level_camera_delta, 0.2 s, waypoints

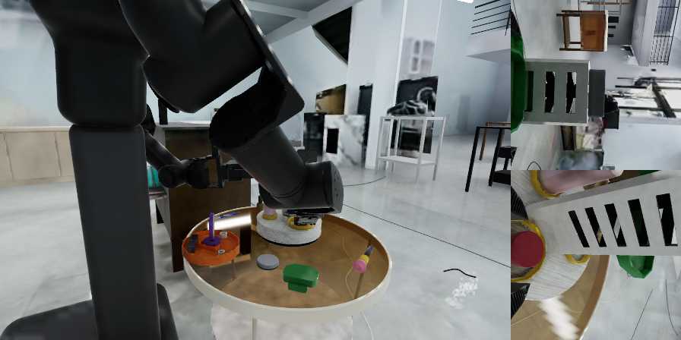R 138 277 709, 10 51 86, 99 -1 -11, 58. L 58 160 796, 100 -8 -4, -4 0 -100, 93. Camera 377, 0 21 98, 100 -1 0

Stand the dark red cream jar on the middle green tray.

R500512522500501500501 L476504501500500500501
